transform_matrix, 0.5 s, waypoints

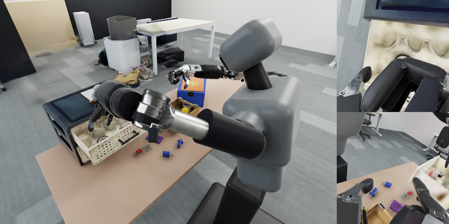R 385 -52 265, -52 82 -25, 74 58 34, 62, tips 23 2 163, 10 77 151, -2 34 79, -16 33 80, -26 24 71. L 462 363 234, 28 37 -88, 14 -93 -34, 70, tips -23 -5 164, -11 80 149, 2 34 81, 17 33 81, 27 23 72. Camera -56 613 679, 49 -64 -59, -80 -61 0
right matrix: -0.425 0.742 -0.518 0.385 0.008 0.575 0.818 -0.052 0.905 0.344 -0.251 0.265; gripper: 0.062; thumb: 0.023 0.002 0.163; index: 0.010 0.077 0.151; middle: -0.002 0.034 0.079; ring: -0.016 0.033 0.080; little: -0.026 0.024 0.071
left matrix: 0.948 0.140 0.285 0.462 0.025 -0.929 0.370 0.363 0.316 -0.344 -0.884 0.234; gripper: 0.070; thumb: -0.023 -0.005 0.164; index: -0.011 0.080 0.149; middle: 0.002 0.034 0.081; ring: 0.017 0.033 0.081; little: 0.027 0.023 0.072

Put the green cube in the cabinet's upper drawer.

right matrix: -0.426 0.742 -0.518 0.385 0.007 0.575 0.818 -0.051 0.905 0.345 -0.250 0.265; gripper: 0.069; thumb: 0.023 0.003 0.163; index: 0.010 0.076 0.151
left matrix: 0.877 0.222 0.427 0.463 0.295 -0.949 -0.112 0.193 0.380 0.224 -0.897 0.263; gripper: 0.075
